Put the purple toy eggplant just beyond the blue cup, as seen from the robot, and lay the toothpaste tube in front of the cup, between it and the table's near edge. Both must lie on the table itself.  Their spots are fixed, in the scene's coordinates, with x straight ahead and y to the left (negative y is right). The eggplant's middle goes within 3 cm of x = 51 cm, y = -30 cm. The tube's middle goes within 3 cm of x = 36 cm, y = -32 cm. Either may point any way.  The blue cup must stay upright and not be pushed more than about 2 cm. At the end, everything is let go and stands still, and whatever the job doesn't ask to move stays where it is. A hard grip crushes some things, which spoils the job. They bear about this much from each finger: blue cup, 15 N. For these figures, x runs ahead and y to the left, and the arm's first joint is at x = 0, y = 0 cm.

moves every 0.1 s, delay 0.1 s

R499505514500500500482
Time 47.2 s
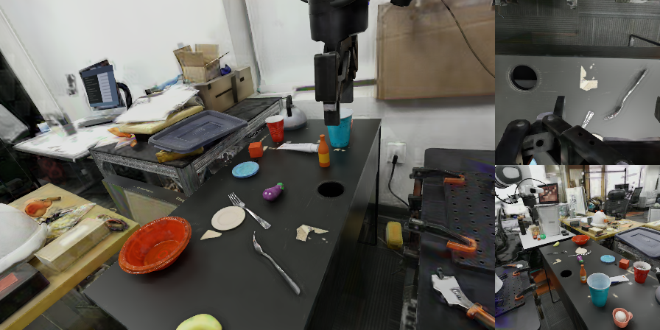C528 R529541350499600502448502414087e641438322

R498510528499501499483
R497511531499501499486
R497514541
R496516546499500498500
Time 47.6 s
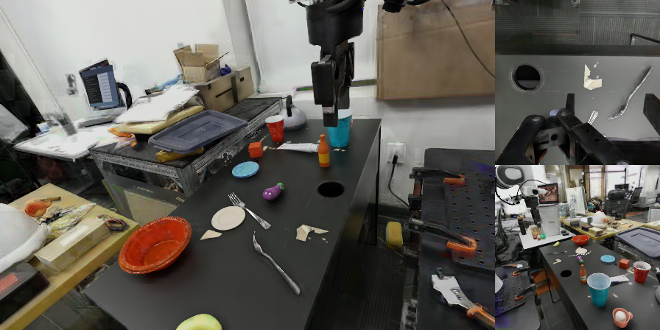C528 R529544356500600501447501415069e638437324

R495516550499501497500
R494512541499500497500
R492512542499500497500
R491512544499500497500
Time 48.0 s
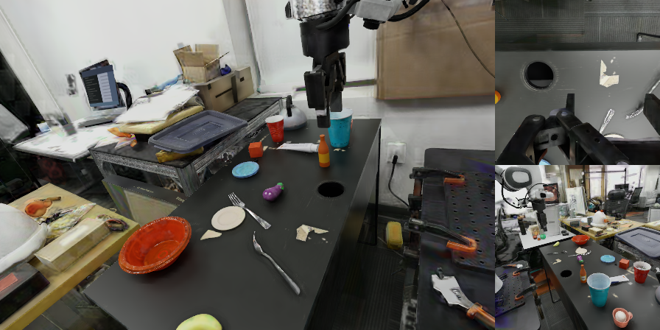C528 R529548367502600499445501416069e631435327

R491514550499501497500
R492511542499501497500
R492512544499501497500
R492513546499500497500
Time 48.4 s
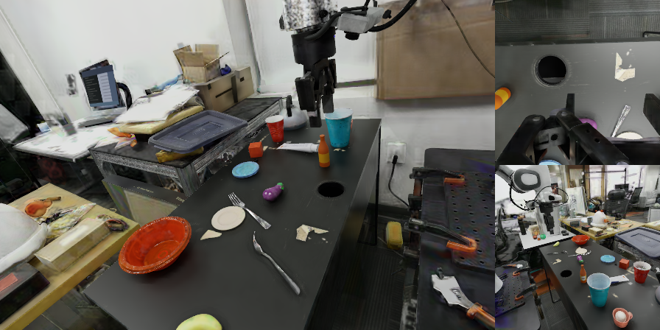C528 R528552378504600498443501418069e622434332

R492514551498500497500
R493512543499500497500
R493513545499500497500
R492514546499500497500
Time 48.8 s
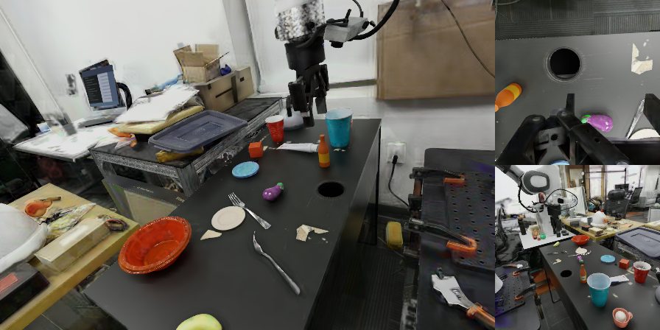C528 R527556389507600496442500419069e614433339

R492515551498501496500
R493513544499500497500
R494514546498500497500
R494515546498500496500
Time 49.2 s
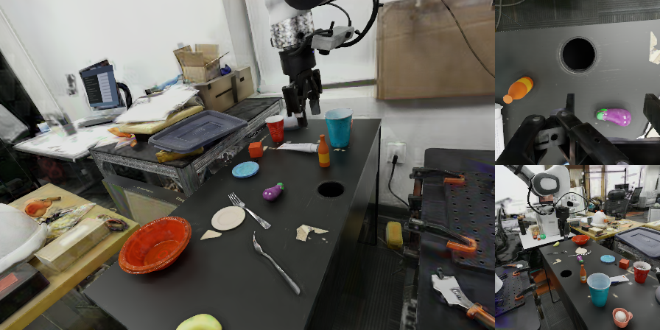C528 R526560400509599493440500420069e606435346

R494515551498501496500
R495512543499500496500
R496513544498500496500
R496513545498500495500
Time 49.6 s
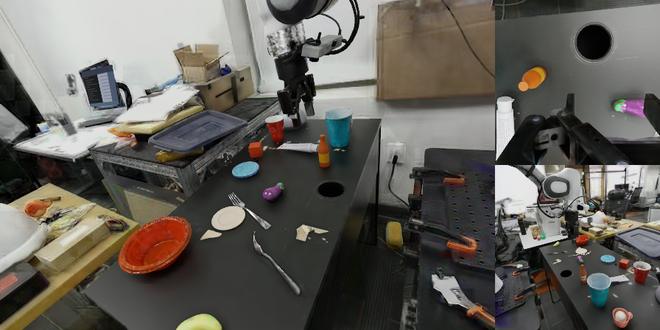C528 R524564412510599492438500421069e598437353

R497514549497501495500
R498511542498500496500
R497513544497500496500
R497513545497500496500
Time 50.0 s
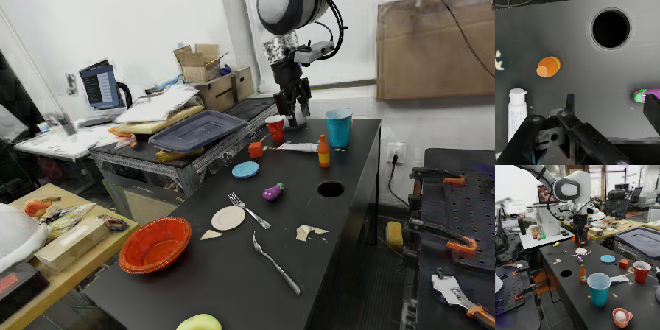C528 R524568423513599490437500423069e591441361

R496514549497501495500
R496511541497501496500
R496513542497501496500
R495514544496500496500
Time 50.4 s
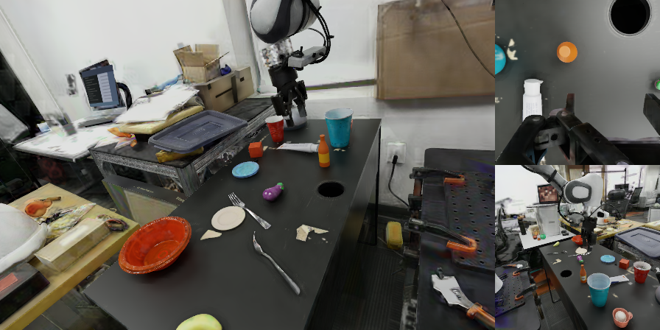C528 R523572434515598488435501424069e585446368

R495515548496501496500
R496512541496500497500
R495514542496501497500
R494516543496501497500
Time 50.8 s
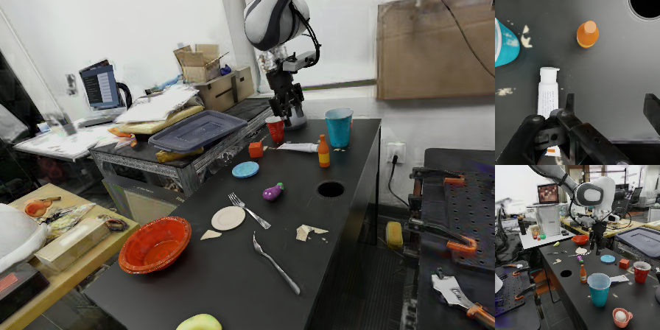C528 R523576446518597486434501425069e580453376

R493517547496502497500
R493514539496501498500
R493517540496501498500
R493520541495501498500
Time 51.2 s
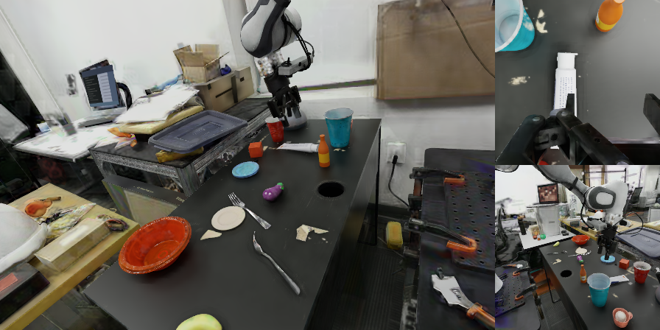C528 R522581457521596484433502426069e576462383

R492521542495502498500
R493519537496501499500
R493519534496501500500
R493517528497500500500
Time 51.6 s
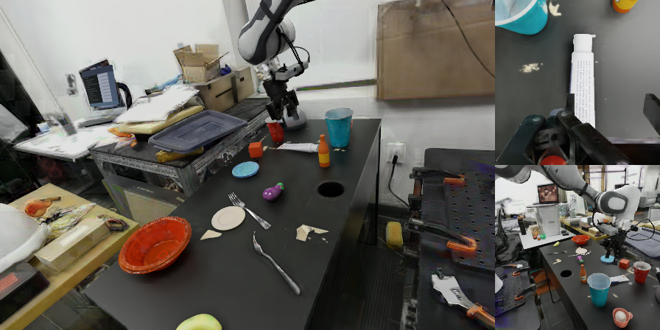C528 R522587467523596481431502427069e572472390

R493515524
R494512520
R495510517
R496508514
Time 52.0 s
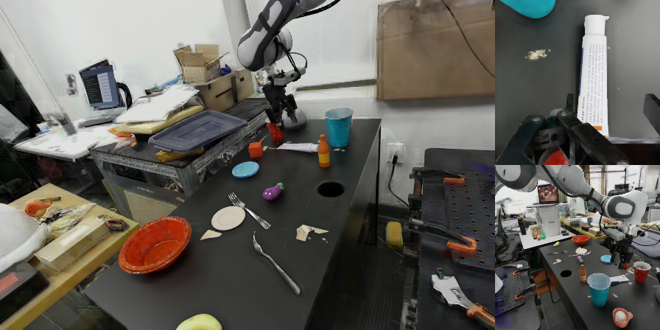C528 R521591472523595481431502428069e571480395

R497506513
R497505512497500501500
R498505511
R498505511
